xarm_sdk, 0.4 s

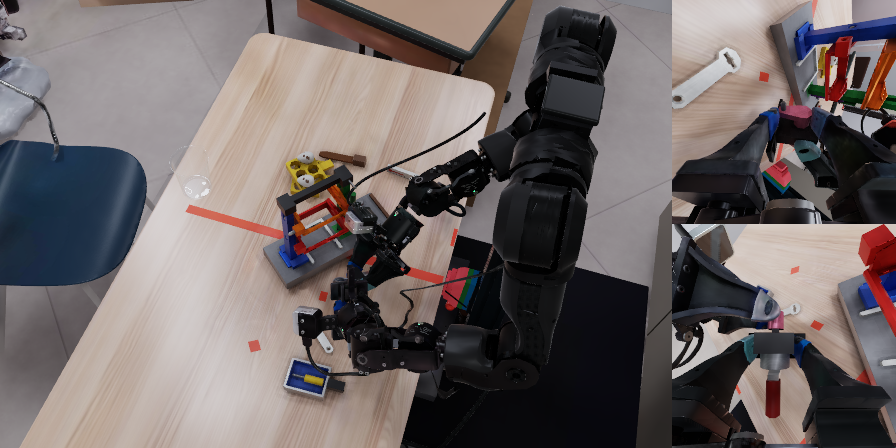R 234 93 84, 42 75 -52, 62 -65 -44, 38. L 254 126 84, 45 -67 -58, 20 -56 80, 36. Camera 99 646 1151, 16 -52 -84, -95 -30 0
right.set_servo_cartesian([233.7, 93.1, 83.8, -139.5, -46.9, 11.5])
right.set_gripper_position(350)
left.set_servo_cartesian([254.4, 126.1, 84.2, 126.1, -6.7, 29.0])
left.set_gripper_position(333)

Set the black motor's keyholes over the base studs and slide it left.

right.set_servo_cartesian([233.4, 93.1, 83.9, -139.9, -46.9, 11.9])
right.set_gripper_position(0)
left.set_servo_cartesian([247.6, 120.7, 83.0, 125.9, -6.5, 28.9])
left.set_gripper_position(0)
